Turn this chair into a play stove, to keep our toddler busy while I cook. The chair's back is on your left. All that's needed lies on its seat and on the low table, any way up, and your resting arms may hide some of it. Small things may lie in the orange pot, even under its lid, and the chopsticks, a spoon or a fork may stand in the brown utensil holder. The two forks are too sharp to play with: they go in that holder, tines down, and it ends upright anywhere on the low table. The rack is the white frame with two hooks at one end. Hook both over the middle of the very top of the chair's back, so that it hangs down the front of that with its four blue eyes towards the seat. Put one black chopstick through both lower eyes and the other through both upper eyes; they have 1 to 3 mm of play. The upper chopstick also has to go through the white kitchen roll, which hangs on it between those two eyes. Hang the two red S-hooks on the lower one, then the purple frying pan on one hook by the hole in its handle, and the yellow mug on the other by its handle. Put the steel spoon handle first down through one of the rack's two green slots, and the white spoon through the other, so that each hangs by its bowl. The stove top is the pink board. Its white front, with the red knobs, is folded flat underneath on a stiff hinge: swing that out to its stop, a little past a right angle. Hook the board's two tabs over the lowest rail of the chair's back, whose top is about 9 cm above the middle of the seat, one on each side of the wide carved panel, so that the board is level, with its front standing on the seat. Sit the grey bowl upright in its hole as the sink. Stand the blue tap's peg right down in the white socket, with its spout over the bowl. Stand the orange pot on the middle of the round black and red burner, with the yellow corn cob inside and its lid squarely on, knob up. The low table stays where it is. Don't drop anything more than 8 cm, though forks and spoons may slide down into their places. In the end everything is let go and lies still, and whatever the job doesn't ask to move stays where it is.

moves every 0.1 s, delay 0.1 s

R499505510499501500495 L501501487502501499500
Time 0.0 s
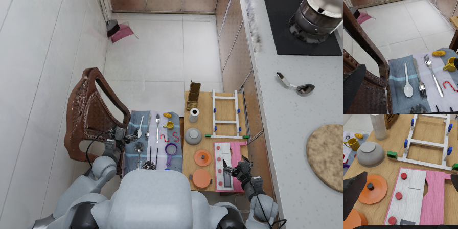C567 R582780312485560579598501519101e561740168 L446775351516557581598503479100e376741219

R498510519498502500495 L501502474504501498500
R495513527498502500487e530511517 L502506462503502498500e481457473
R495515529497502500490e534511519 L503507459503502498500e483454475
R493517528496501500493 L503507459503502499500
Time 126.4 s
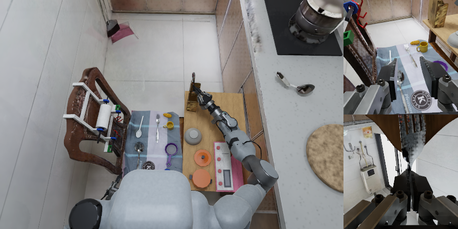C567 R535776414437484576424490436006e600744277 L447777291525538589596500473028e407686162

R502520497
R501516497e489512497
R502513498e489513496
R503510499
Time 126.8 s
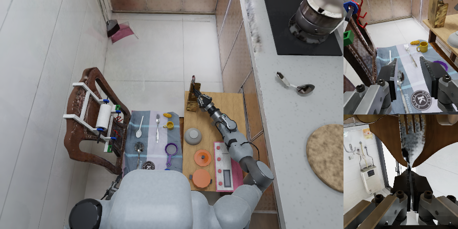C567 R536782413437484576424491436006e596748277 L447777291525538589596500473028e407686162

R503510499
R502508499
R501507499
R501507499e490510496
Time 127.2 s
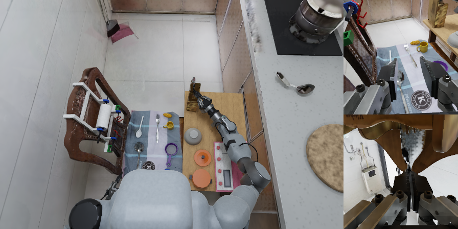C567 R536785413438484577424490436006e594750276 L447777291525538589596500473028e407686162

R501507499e489511495
R503506500
R503504500500501500530
R501501499500500500530
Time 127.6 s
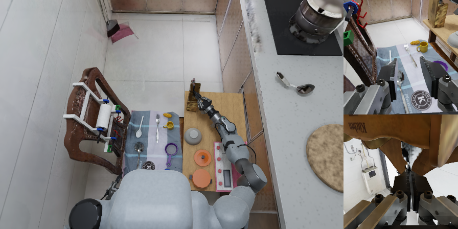C567 R537788413438484577424490436008e591753275 L447777291525538589596500473028e407686162

R500500499500500500524
R500501499500500500508
hold
hold
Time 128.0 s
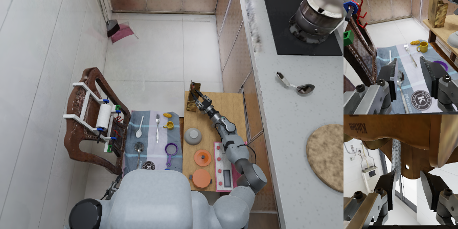C567 R536788412438484577424490436034e591753275 L447777291525538589596500473028e407686162

hold
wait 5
R503490498
R505480495
R506470492
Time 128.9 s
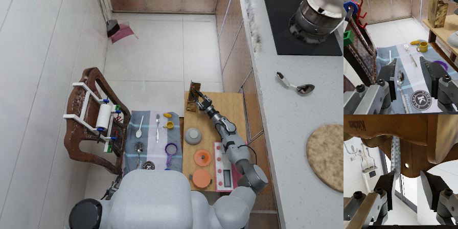C567 R537786412438484577424490436034e593752274 L447777291525538589596500473028e407686162

R504467490
R503466490e516496480
R504466490e514497481
R499471487498502500500
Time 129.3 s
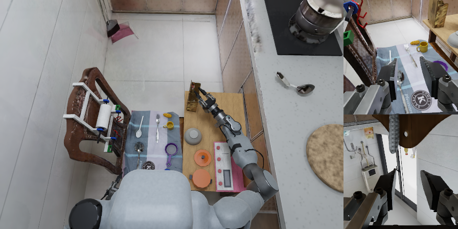C567 R540775409438485577424490436034e601749267 L447777291525538589596500473028e407686162

R493479483496503499500
R477497480494503498500
R471514482493504497500
R468523482492503497500
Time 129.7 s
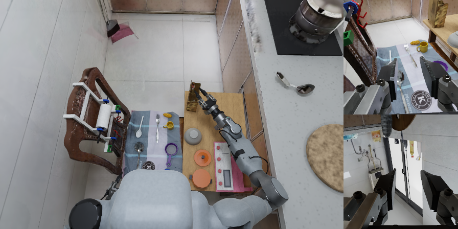C567 R538771404443492582419488443034e607747259 L447777291525538589596500473028e407686162

R470525482492504498500
R471523483492505497500
R469524483492504497500
R469522483492504498500
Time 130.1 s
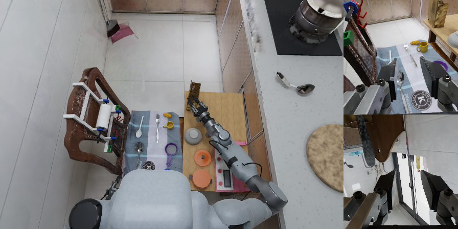C567 R529781398450505586414486451034e606749255 L447777291525538589596500473028e407686162

R471523484492504498500
R469523483492504498500
R470523484492505497495
R470523484492505497495
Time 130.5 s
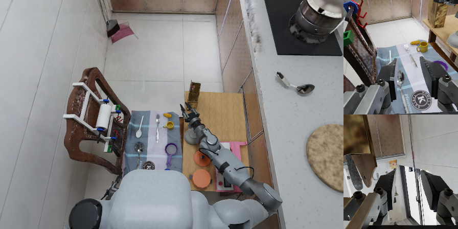C567 R519791392457517589410485460034e602753254 L447777291525538589596500473028e407686162

R471523484492504498500
R471524484492504498500
R472524485492505497500
R471523484492505497500
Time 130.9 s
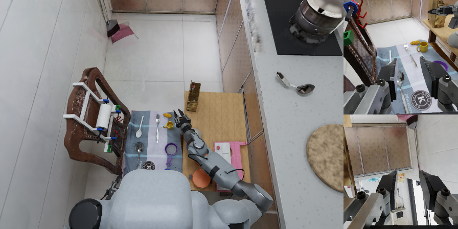C567 R509802387466529589406485469030e595759254 L447777291525538589596500473028e407686162

R471523484492505498500
R472524484491505498500
R473525485491505497500
R474525486492505497495
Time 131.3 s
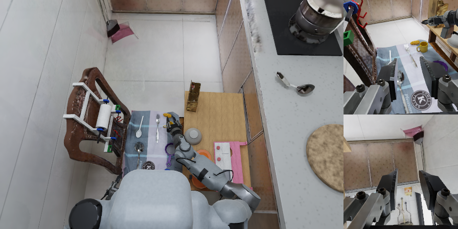C567 R499811381474541588403486479030e584765254 L447777291525538589596500473028e407686162

R473526485492505497495
R474527485491505497500
R475527485491505497500
R476528486492506497500
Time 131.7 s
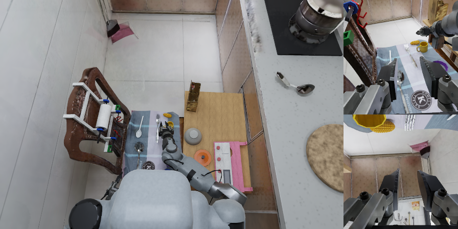C567 R490821376483552584401488488026e571770255 L447777291525538589596500473028e407686162

R476529485491506497500
R482532488492504497500
R490530494493504497500e483500514
R497528496494504497500e490497516
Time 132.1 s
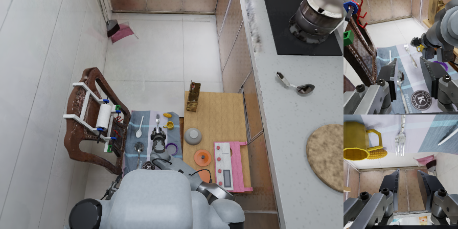C567 R482832371492561578400491497026e558773257 L447777291525538589596500473028e407686162

R495519500497502498500
R496514499498501498500
R499513498498501499500
R499510500498501499500e500496513
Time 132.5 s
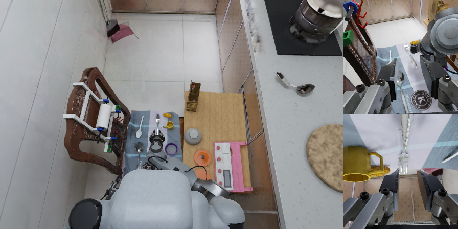C567 R481840370496565576400493501026e555772261 L447777291525538589596500473028e407686162

R499510500e502495515
R500506502499500498500
R502507500
R500506500
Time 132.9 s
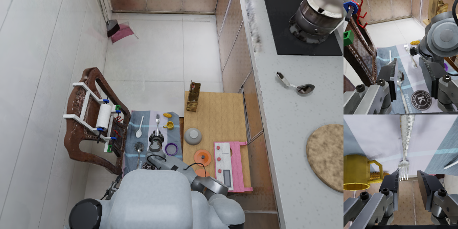C567 R481844370498567574400494502026e554771264 L447777291525538589596500473028e407686162

R499506501499501500500e501496511
R499506500e502495513
R500502502
R502502501
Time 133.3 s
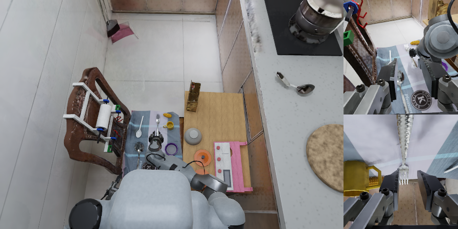C567 R480846370498568573400494503026e554770267 L447777291525538589596500473028e407686162

hold
hold
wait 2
R502507508500500500494
R502513515499500501494
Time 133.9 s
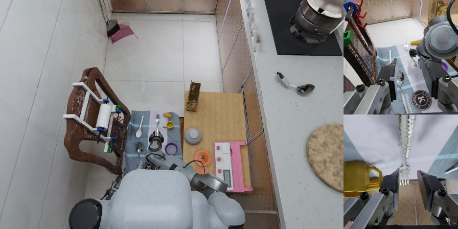C567 R480847370498568573400494503025e554770268 L447777291525538589596500473028e407686162

R502511512499500501495
R501508511
R500509510e497494515
R500509511e498493517
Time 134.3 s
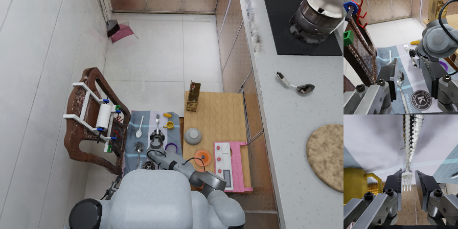C567 R481851375498569573400493503020e552769271 L447777291525538589596500473028e407686162

R500506511
R499504506
R497504504
R497504504
